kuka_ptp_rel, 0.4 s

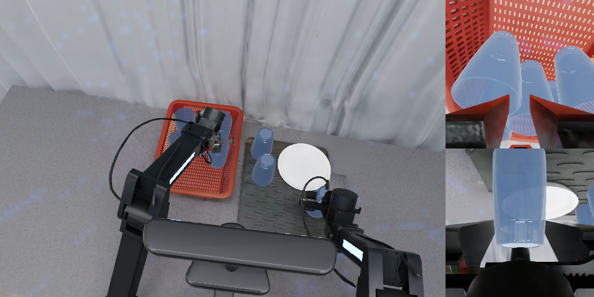R joints -3 97 36 20 1 1, 401 -278 115, 72 -5 -69, 7 100 0, 62. L joints -19 133 109 -39 -10 -25, 532 104 130, 43 3 -90, -15 99 -4, 23. Camera 2 22 1048, 49 3 -87, 10 -100 2

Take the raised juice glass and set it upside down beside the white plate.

R: PTP_REL {A1 -0.01, A2 0.93, A3 -0.46, A4 1.43, A5 -0.01, A6 -0.01}
R: GRIP(21.0)
L: PTP_REL {A1 -0.01, A2 0.81, A3 -1.21, A4 2.06, A5 0.00, A6 -0.01}
L: GRIP(22.8)
